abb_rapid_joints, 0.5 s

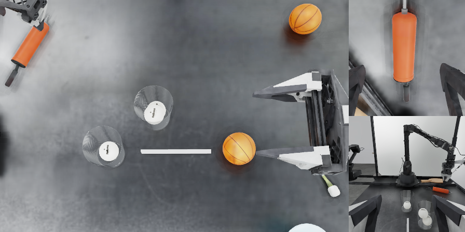R joints 1 -33 72 1 -39 -3, -3 -130 243, -1 100 0, 100 1 1, 79. L joints 60 -4 31 0 64 -5, 263 314 95, -3 1 -100, -41 -91 0, 80. Camera -153 -6 793, 28 1 -96, 0 -100 -1
T_ROB_R: MoveAbsJ [0.6,-32.9,71.7,1.5,-38.6,-2.6], vmax, fine, tool0;
T_ROB_R: g_MoveTo 79.3;
T_ROB_L: MoveAbsJ [60.2,-3.7,30.8,-0.1,64.2,-5.0], vmax, fine, tool0;
T_ROB_L: g_MoveTo 80.0;

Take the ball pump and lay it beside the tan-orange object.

T_ROB_R: g_MoveTo 80.8;
T_ROB_L: MoveAbsJ [59.9,-4.5,29.6,0.3,64.7,-5.4], vmax, fine, tool0;
T_ROB_L: g_MoveTo 80.7;
